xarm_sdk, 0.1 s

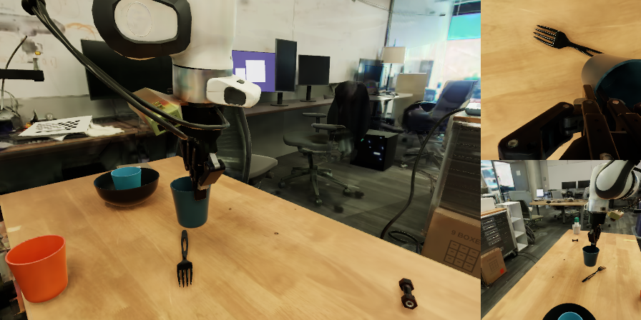R 514 -86 144, 1 15 -99, 16 98 15, 3. Camera 265 -474 351, 64 71 -31, 75 -67 1
arm.set_servo_cartesian([513.6, -85.9, 144.1, 171.6, -0.6, 171.1])
arm.set_gripper_position(30)

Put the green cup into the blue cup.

arm.set_servo_cartesian([504.9, 3.9, 162.1, 172.9, -0.2, 170.0])
arm.set_gripper_position(4)
